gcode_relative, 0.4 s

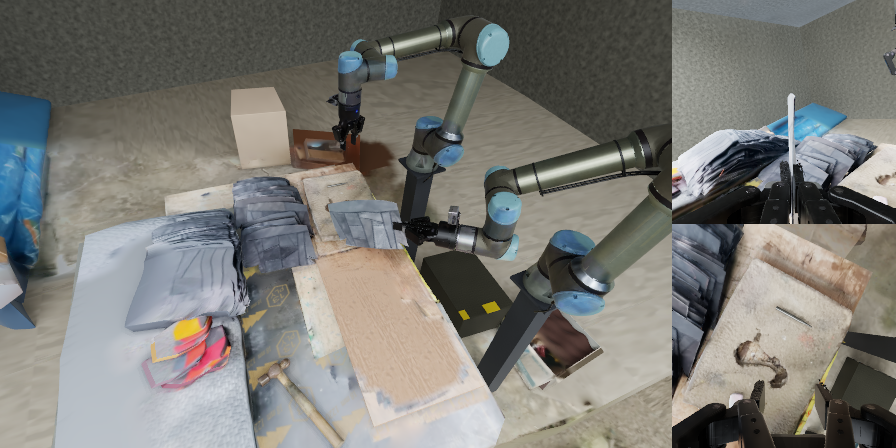R 433 -287 281, 0 0 -100, -95 -31 0, 48. L 472 152 267, 71 -70 -9, -70 -68 -20, 5. Camera 959 823 1057, -28 -66 -70, -92 40 0

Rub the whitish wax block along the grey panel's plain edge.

T1 G91 G1 X0.0 Y0.0 Z0.0 A0.0 B0.0 C0.0 S47.9
T2 G91 G1 X65.1 Y-82.3 Z15.6 A15.0 B-8.3 C-7.2 S0.3
